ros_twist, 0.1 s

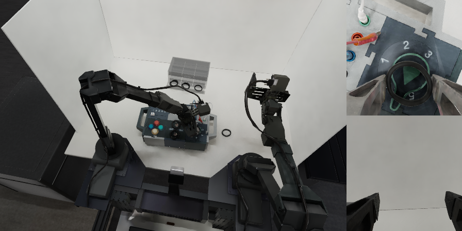R 293 -285 373, 100 4 -3, 4 -100 -6, 67. L 172 -44 122, 16 -39 -91, -92 -39 1, 46. Camera -340 -30 976, 55 9 -83, 16 -99 0

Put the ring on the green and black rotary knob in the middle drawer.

right_twist: {linear: {x: 0.000, y: 0.000, z: 0.000}, angular: {x: 0.00, y: 0.00, z: 0.00}}
right_gripper: {position: 0.067}
left_twist: {linear: {x: 0.006, y: -0.011, z: 0.093}, angular: {x: -0.06, y: 0.00, z: 0.00}}
left_gripper: {position: 0.024}
